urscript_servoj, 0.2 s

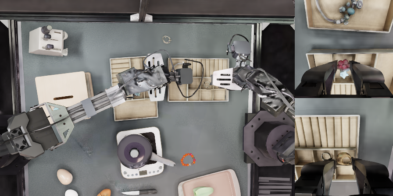R joints -48 -3 41 -1 51 45, 205 -284 54, 1 0 -100, -2 -100 0, 27. L joints 24 47 -32 1 74 17, 220 -37 38, -1 1 -100, -100 -6 1, 21. Camera 211 39 868, -7 -7 -99, -1 -100 7
servoj([-0.8307, -0.0470, 0.7190, -0.0211, 0.8831, 0.7768]) # right
rq_move(132) # right
servoj([0.4165, 0.8196, -0.5556, 0.0116, 1.2937, 0.2912]) # left
rq_move(156) # left

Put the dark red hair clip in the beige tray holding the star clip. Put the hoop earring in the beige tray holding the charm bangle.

servoj([-0.8221, -0.0224, 0.7385, -0.0219, 0.8674, 0.7797]) # right
rq_move(255) # right
servoj([0.4135, 0.8143, -0.5387, 0.0112, 1.2784, 0.2882]) # left
rq_move(255) # left
